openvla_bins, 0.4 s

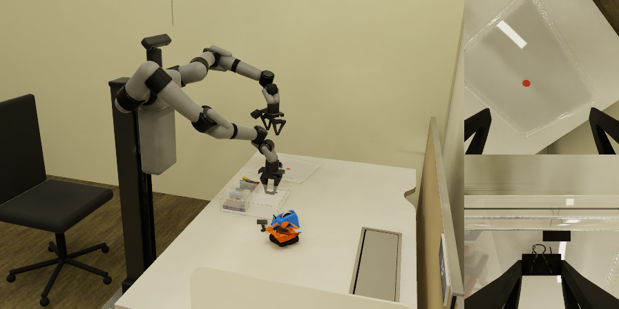R 162 153 1994, -4 96 27, 94 13 -32, 35. L 191 -114 2219, 0 94 34, -42 -31 86, 89. Camera 850, 0 -94 -34

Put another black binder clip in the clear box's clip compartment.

128 128 128 128 128 128 80 128 128 128 128 128 128 253
